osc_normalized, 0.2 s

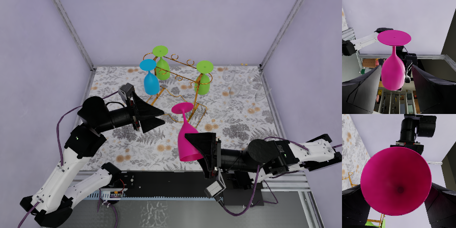R 32 -28 416, 12 99 -8, 0 8 100, 78. L 119 61 429, 34 -94 -2, 2 -2 100, 55. Camera -169 19 940, 50 1 -86, 1 -100 -1

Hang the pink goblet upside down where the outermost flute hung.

[0.008, 0.019, 0.021, 0.014, -0.004, -0.016, -0.37, 0.001, 0.006, 0.000, 0.000, 0.000, 0.000, -0.21]
